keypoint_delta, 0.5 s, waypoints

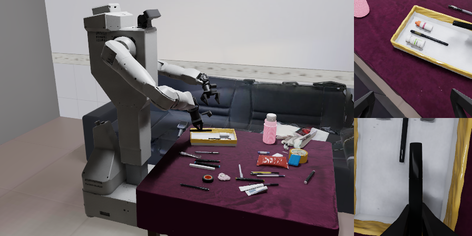R 152 791 1946, 34 94 10, 4 9 -99, 13. L 258 691 2203, 29 65 -71, -93 0 -38, 89. Base. Head 0 60. Camera 880, 0 34 94, 100 0 0

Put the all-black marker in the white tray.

R532526549509499479503497505 L500500500500500500500500500 B500500501
